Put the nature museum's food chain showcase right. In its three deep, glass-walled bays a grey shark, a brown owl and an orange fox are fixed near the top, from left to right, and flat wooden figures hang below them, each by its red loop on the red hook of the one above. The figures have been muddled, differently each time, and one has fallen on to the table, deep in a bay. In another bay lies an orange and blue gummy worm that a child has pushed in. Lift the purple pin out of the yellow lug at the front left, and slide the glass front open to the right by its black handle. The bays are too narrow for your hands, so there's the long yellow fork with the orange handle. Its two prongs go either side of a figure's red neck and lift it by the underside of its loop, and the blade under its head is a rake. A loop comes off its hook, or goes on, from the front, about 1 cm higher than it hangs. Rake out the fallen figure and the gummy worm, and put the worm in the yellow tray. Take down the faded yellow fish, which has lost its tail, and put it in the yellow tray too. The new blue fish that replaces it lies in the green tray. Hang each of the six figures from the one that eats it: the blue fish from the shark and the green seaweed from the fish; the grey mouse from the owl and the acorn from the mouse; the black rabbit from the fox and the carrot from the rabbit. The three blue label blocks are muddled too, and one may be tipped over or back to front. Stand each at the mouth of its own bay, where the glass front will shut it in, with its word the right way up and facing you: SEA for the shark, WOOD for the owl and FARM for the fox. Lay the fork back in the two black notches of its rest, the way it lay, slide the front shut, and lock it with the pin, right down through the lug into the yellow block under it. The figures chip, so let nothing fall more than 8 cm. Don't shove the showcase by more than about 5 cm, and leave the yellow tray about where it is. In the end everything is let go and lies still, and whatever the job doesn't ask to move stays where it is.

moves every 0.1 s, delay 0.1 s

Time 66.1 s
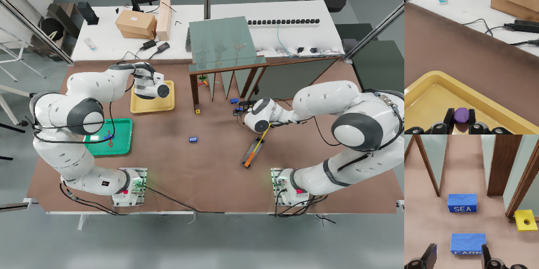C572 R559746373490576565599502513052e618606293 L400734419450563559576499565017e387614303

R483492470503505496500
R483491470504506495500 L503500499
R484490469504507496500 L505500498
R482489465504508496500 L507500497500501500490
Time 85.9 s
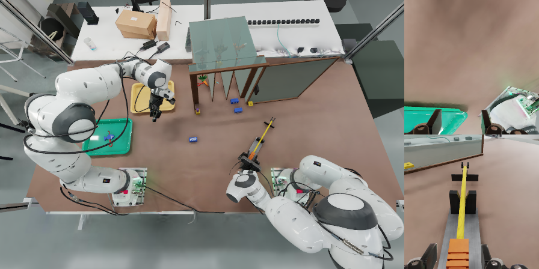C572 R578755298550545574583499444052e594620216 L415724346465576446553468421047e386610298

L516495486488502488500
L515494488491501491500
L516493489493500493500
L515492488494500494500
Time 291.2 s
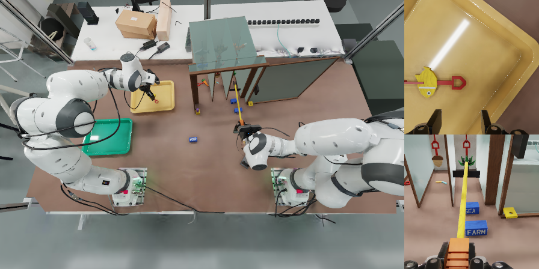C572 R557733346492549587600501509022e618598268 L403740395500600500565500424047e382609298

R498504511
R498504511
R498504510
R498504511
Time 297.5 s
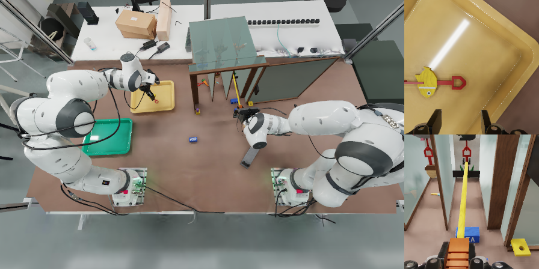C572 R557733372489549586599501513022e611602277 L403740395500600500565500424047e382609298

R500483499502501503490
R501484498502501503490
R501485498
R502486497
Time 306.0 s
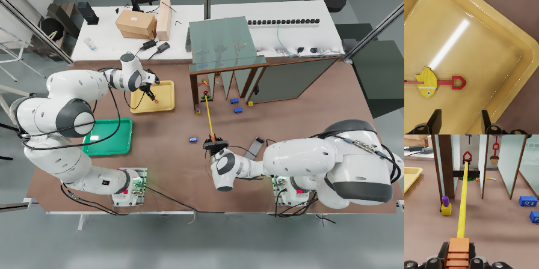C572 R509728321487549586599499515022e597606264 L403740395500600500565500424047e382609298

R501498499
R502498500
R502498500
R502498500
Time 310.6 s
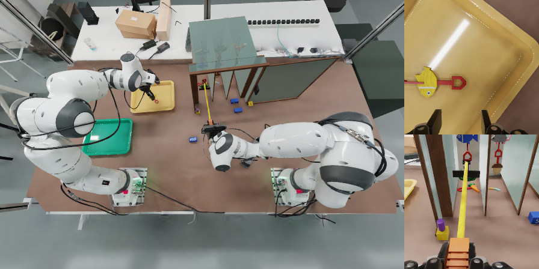C572 R507726344486549586599503514022e595608271 L403740395500600500565500424047e382609298

R496503513500498497490
R496503512499498497490
R496503512499499497490
R497502513500499497490
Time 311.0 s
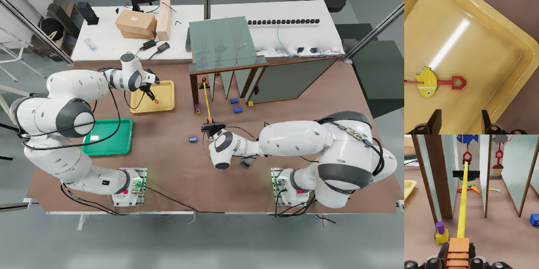C572 R506726346486549586599503515022e595608272 L403740395500600500565500424047e382609298

R496502512500499497490
R496503512500499497490
R496503512500499497490
R496503512500498497490
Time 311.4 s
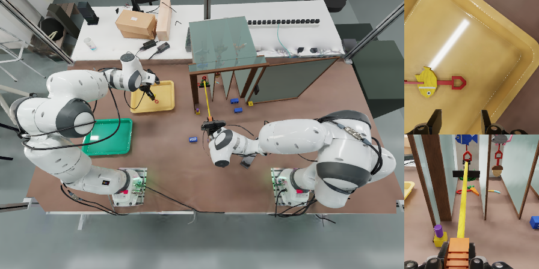C572 R506726349486549586599503514022e595608273 L403740395500600500565500424047e382609298

R496503512500498497490
R497503513499499497490
R497502512499499497490
R496502512500499497490
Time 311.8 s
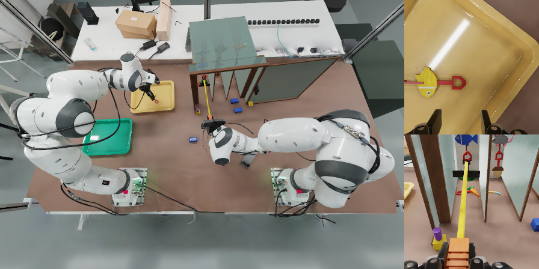C572 R506726352486549586599503514022e594609274 L403740395500600500565500424047e382609298

R496502512500499497490
R496503511500499497490
R496503512500498497490
R496503513500498497490
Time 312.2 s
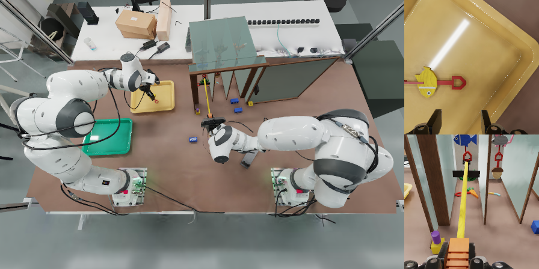C572 R506726354486549586599503514022e594609275 L403740395500600500565500424047e382609298

R496502513500498497490
R496502513500499497490
R496502513
R496502512
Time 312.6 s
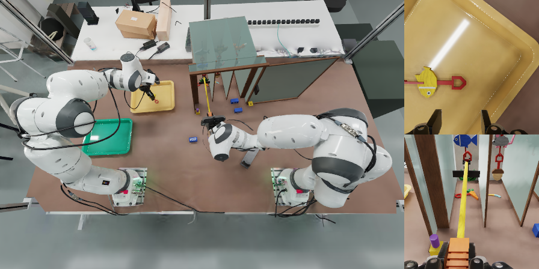C572 R506726357486549586599502514022e594610276 L403740395500600500565500424047e382609298

R496503509499499497490
R496503507499498497490
R496503505500498497490
R497502504
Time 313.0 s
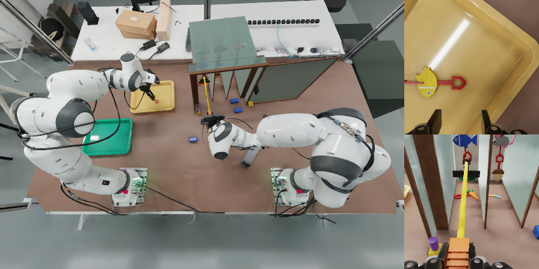C572 R506726358486549586599502514022e593610276 L403740395500600500565500424047e382609298

R497502504
R497502504
R497502503
R497501502
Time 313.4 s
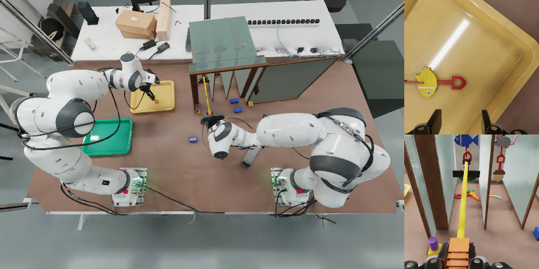C572 R506727359486549586599501515022e593610276 L403740395500600500565500424047e382609298

R498501500
hold
hold
hold
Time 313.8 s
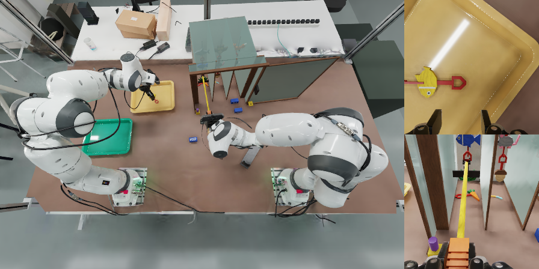C572 R505727359486549586599500516022e592611277 L403740395500600500565500424047e382609298

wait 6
R501499501
R501499503
R501499505
R500500507
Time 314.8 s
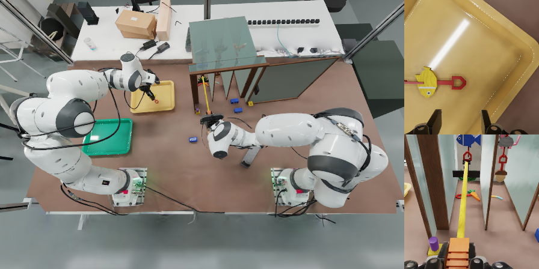C572 R505727360486549586599500516022e592611276 L403740395500600500565500424047e382609298

R499500508
R498501509
R497501510
R497502511
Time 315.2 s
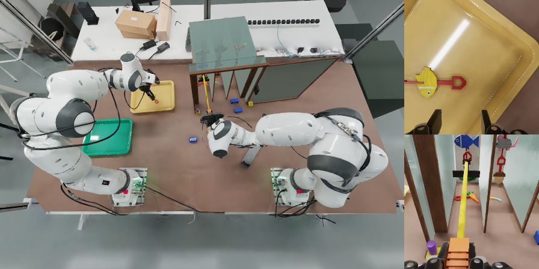C572 R505726362487549586599500515022e592611277 L403740395500600500565500424047e382609298

R497503509
R496503510
R496503511
R496503510
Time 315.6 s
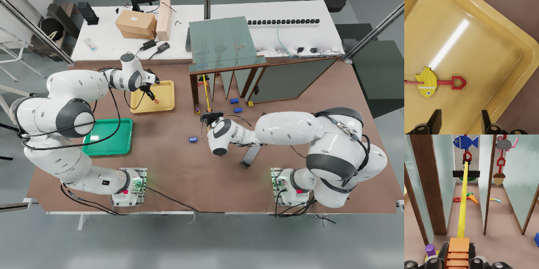C572 R505726364487549586599500515022e592611277 L403740395500600500565500424047e382609298

R497503508
R497503505
R497503504
R497503503
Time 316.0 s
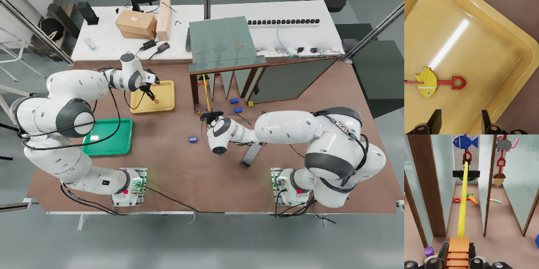C572 R505726365487549586599500514022e592612278 L403740395500600500565500424047e382609298

R497503503
R497502503
R498502502
hold
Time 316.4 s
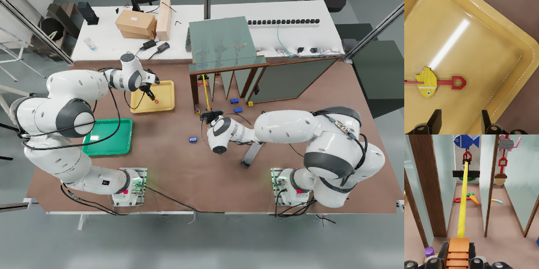C572 R505727366487549586599500515022e591612278 L403740395500600500565500424047e382609298

hold
hold
hold
hold
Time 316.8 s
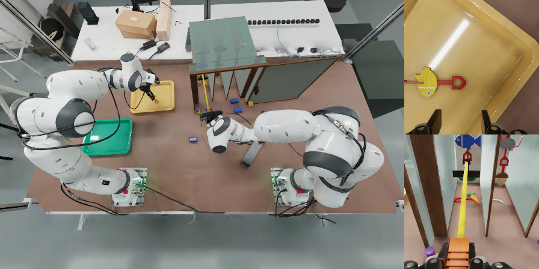C572 R504727366486549586599500516022e591612279 L403740395500600500565500424047e382609298

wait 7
R501501500
R501503500499501500490
R501507500
R501511500499501499490
R501514500
R501515500499501498490
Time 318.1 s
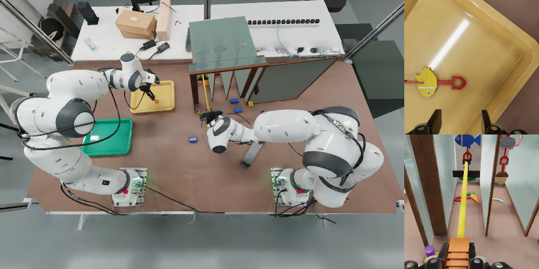C572 R505728365487549586599499516022e591613279 L403740395500600500565500424047e382609298

R500513501
R500510500
R501508498499500499490
R502505496
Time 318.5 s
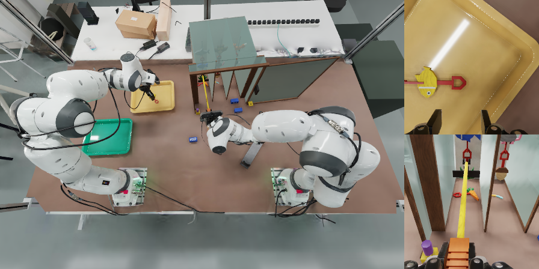C572 R505732365487550586599498516022e589614280 L403740395500600500565500424047e382609298

R503503494
R503502495
R504502495
R505502496
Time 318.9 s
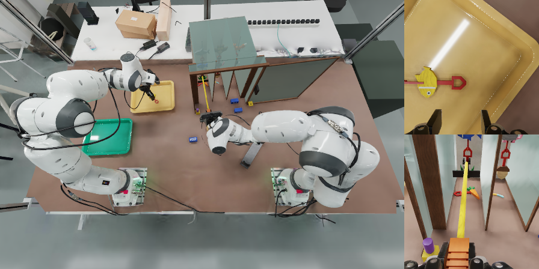C572 R504732365487550585599498516022e589614280 L403740395500600500565500424047e382609298

R505502497
R505502497
R505502497
R505502497
R505501497
R504500498
R503499498
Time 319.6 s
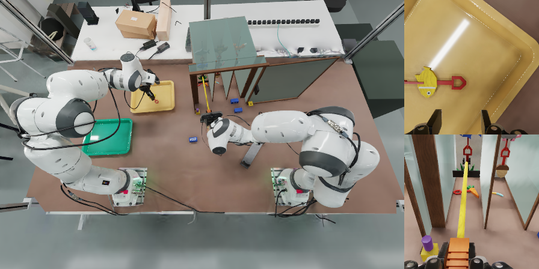C572 R505733364487551585599497516022e589614280 L403740395500600500565500424047e382609298

R502498499
R501497499
R501497499
R501497499
R501497499
R501497499
R501498499
R501499499
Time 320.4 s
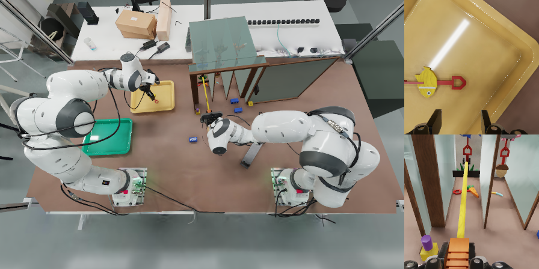C572 R505732364487551585599497516022e589614279 L403740395500600500565500424047e382609298

hold
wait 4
R502500498
R502500497
R503500493499500500490
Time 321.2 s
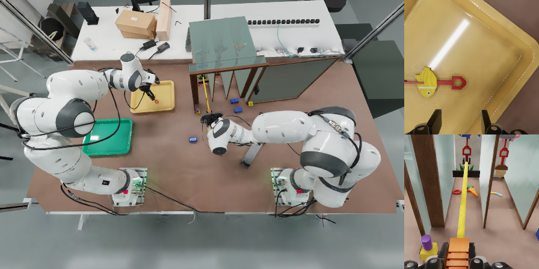C572 R506732363488551585599497516022e590614279 L403740395500600500565500424047e382609298

R504499491
R505498488499499500490
R506497487
R506500480
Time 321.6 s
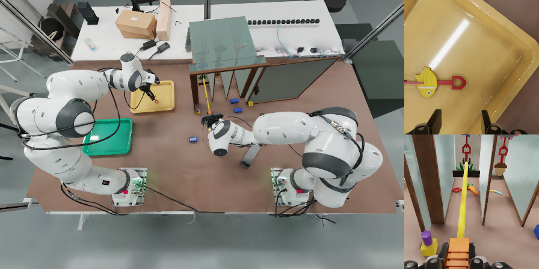C572 R507732361487552585599497516022e590613278 L403740395500600500565500424047e382609298

R506504475501501502490
R505511469502501503490
R504516467501502503490
R503525468499501502490
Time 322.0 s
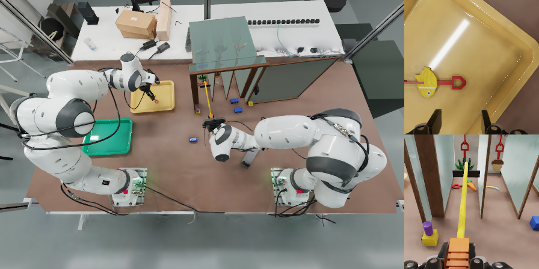C572 R509734352487550585599499515022e591612275 L403740395500600500565500424047e382609298

R502531471
R500534479497500501490
R498537486497500500490
R493532504
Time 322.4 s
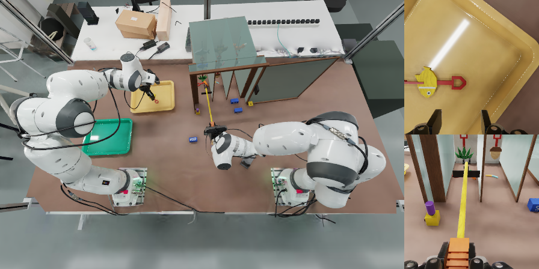C572 R511741344487552584599500515022e589612274 L403740395500600500565500424047e382609298

R489527519
R484521533
R482519544
R481518550
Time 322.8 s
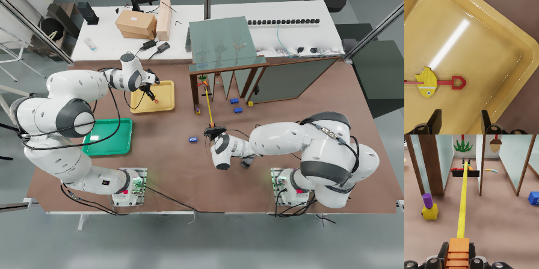C572 R510744347488553584599500514022e586615276 L403740395500600500565500424047e382609298

R482518553e485525531
R483517553e487525532
R484517552499497499490
R484516551498497499490
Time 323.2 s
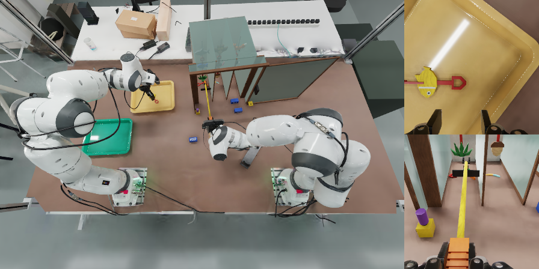C572 R508745359488552584599501513022e585618281 L403740395500600500565500424047e382609298

R484516550499497498490
R484515550499497498490
R485516550500497498490
R485516551500497499490
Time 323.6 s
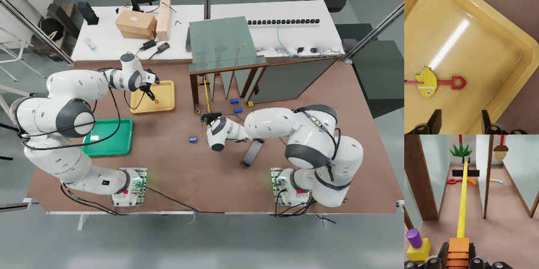C572 R505745371489553584599502512022e583622286 L403740395500600500565500424047e382609298

R485516551500496499490
R487516540500496498490
R488516537500496498490
R489516533500496498490
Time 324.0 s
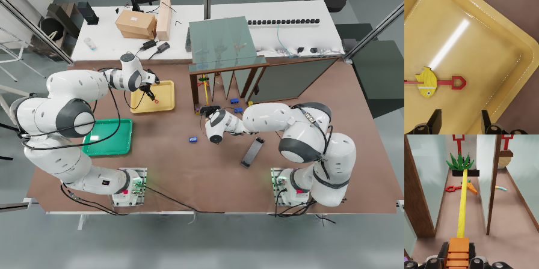C572 R504746383489553584599502512022e582626291 L403740395500600500565500424047e382609298

R489515531500496498490
R490516530499496498490
R491517527499496499490
R491518524499496499490
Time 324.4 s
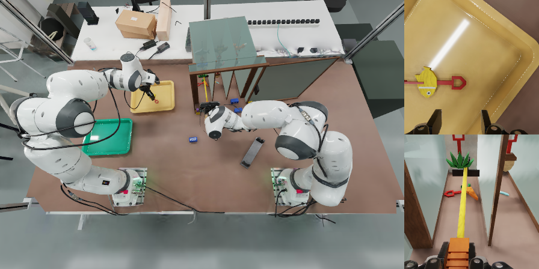C572 R503746389489553584599502512022e581629294 L403740395500600500565500424047e382609298

R492517519499496498490
R492517518500496498490
R493517518500496498490
R493517520500496498490
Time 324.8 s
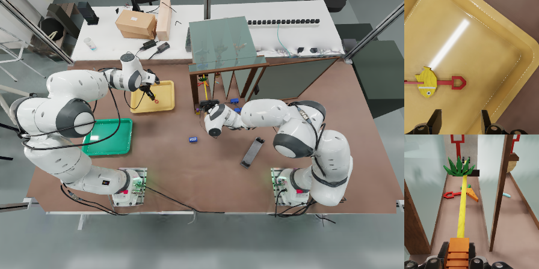C572 R502747391489553584599502512022e581630295 L403740395500600500565500424047e382609298

R493517520500496498490
R493516518499496498490
R494515516499496498490
R494515513499496499490
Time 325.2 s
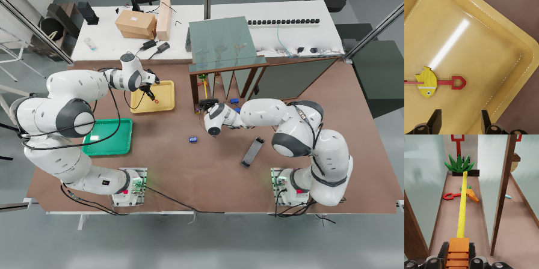C572 R502747393489553584599502512022e581631296 L403740395500600500565500424047e382609298

R494514511500496499490
R494514511500496499490
R494514511500496498490
R494513510500496499490
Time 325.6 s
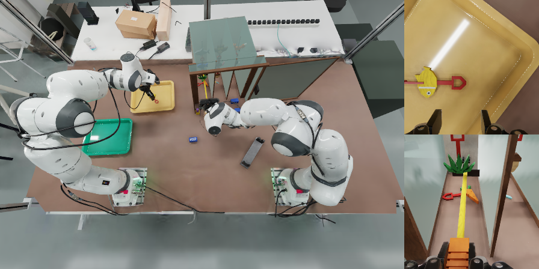C572 R502748394489553584599501512022e580632297 L403740395500600500565500424047e382609298

R494509507500497499490
R494504504
R495499500
R497496498
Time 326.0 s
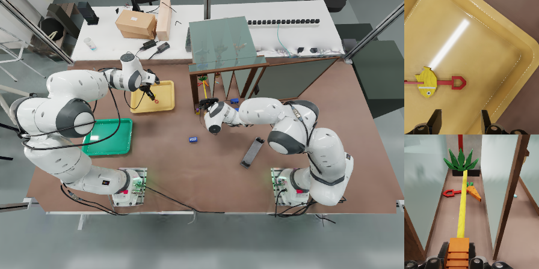C572 R501752397487554583599500515022e579636299 L403740395500600500565500424047e382609298

R499496497
R500497497
R501497496
R501497497
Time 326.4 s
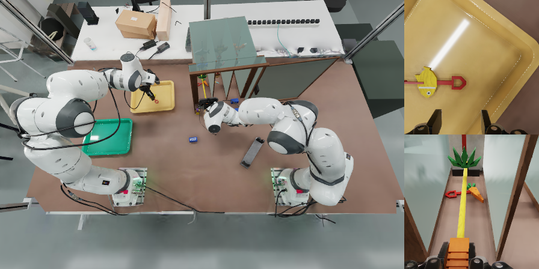C572 R500752397487554583599500516022e579636299 L403740395500600500565500424047e382609298

R502497497
R503497498
R503497498
R503497498
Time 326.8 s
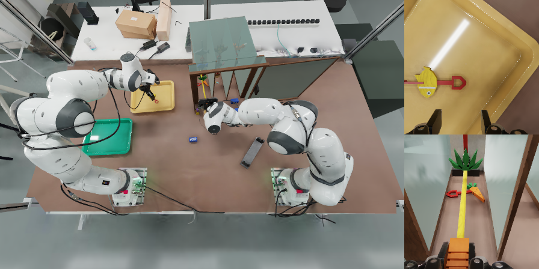C572 R500752397486554583599500516022e579636299 L403740395500600500565500424047e382609298

R503498498
R504498498
R504499498
R504500498
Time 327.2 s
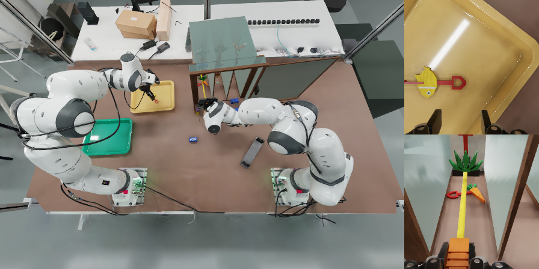C572 R500751397486554583599501516022e579636299 L403740395500600500565500424047e382609298

R503500499
hold
hold
hold
